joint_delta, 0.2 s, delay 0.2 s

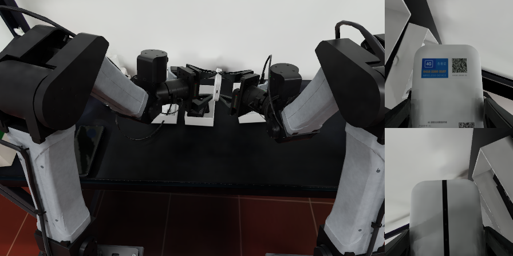R joints 12 114 41 60 -35 101, 432 -39 104, 66 73 -18, -35 9 -93, 62. L joints -17 111 49 42 37 -92, 428 -8 108, 54 -79 -28, 36 -8 93, 62. Camera -89 0 563, 63 6 -78, 5 -100 -3

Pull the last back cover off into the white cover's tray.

R502498512455496435459 L557466492451556528460
